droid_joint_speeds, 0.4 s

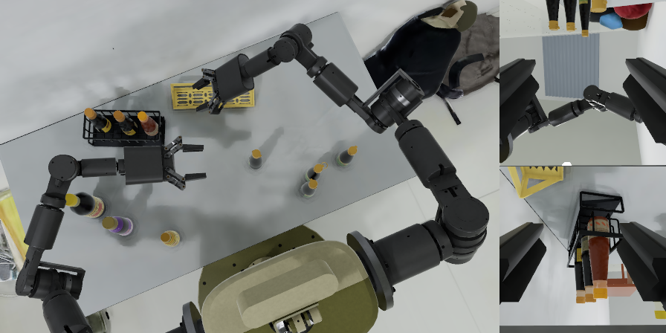R joints -28 85 49 -48 71 72 125, 583 -9 177, 16 66 -73, -98 22 -2, 54. L joints -131 -70 141 -77 -116 69 -99, 393 51 240, -28 -93 -24, 96 -29 0, 62. Camera 121 34 1503, 17 -7 -98, -39 -92 0

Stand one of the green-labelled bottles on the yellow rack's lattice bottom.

[0.00, 0.00, 0.00, 0.00, 0.00, 0.00, 0.00, 0.29, 0.00, 0.03, -0.01, -0.02, -0.01, 0.01, -0.01, 0.19]
